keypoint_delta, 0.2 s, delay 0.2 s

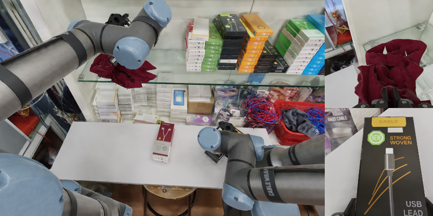R 263 750 403, 39 85 35, 66 0 -75, 88. L -193 399 592, -59 73 35, 50 -1 87, 11. Camera 773, -1 75 66, 100 2 0

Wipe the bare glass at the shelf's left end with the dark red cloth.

R500500500 L455548626493485512500484533
